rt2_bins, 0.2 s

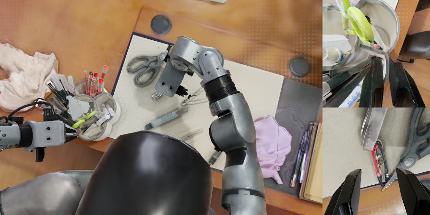R 328 47 47, 15 9 -98, 18 98 12, 39. L 66 231 81, 26 -56 -79, -92 -38 -3, 7. Camera 103 15 705, 16 5 -99, 33 -94 0

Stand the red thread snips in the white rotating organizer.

0 128 128 128 125 127 130 137 128 128 128 128 128 128 237
